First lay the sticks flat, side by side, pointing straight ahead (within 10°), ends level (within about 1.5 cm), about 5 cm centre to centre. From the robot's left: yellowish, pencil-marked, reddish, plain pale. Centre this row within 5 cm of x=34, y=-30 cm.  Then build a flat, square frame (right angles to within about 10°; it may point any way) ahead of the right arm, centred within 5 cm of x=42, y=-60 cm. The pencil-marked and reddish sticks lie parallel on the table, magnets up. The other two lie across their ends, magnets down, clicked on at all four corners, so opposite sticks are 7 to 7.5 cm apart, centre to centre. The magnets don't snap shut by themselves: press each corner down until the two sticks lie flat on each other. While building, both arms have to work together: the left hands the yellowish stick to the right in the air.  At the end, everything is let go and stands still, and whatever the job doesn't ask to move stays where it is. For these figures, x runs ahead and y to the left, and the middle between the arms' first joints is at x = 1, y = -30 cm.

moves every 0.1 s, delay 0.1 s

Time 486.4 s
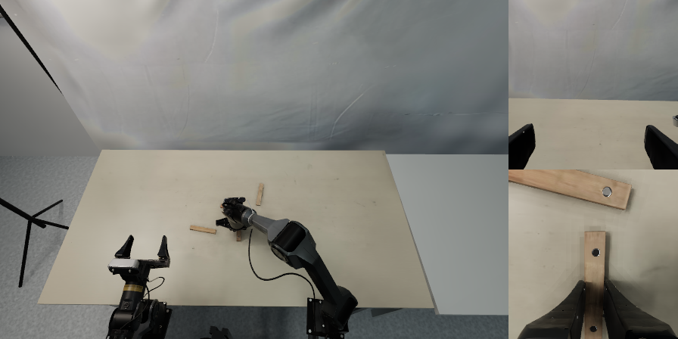C556 R482760353503599511600497500027 L416702323503503600600499497100

R499497499500500500515
R499491499500500500508
R498486498
R490474498501491501500
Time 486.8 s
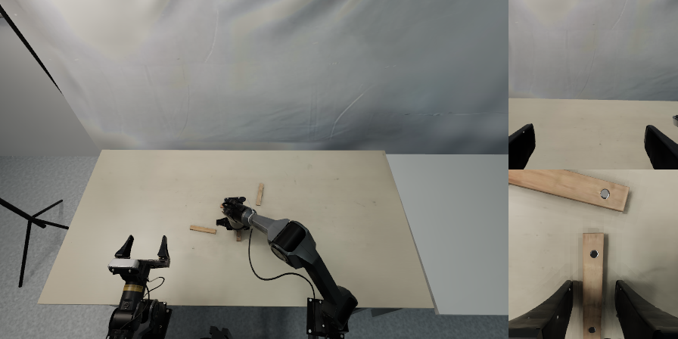C556 R482759354503599511600497500041 L416702323503503600600499497100

R481462498502483503500
R467462498505467505500
R455465496506456507500
R448474494506450507500
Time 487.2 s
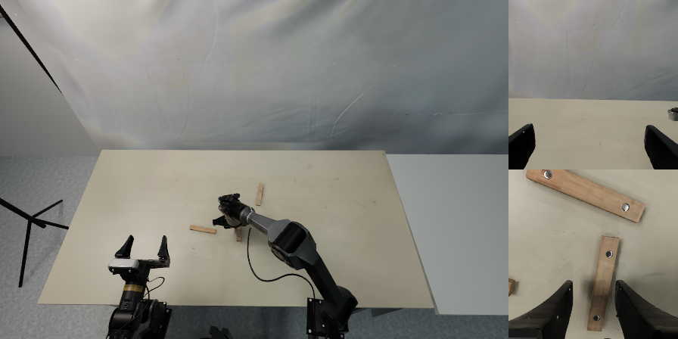C556 R476752354499599513596498526041 L416702323503503600600499497100

R445481494507448508500
R445489494507447508500
R446495494507447508500
R447499494506448507500
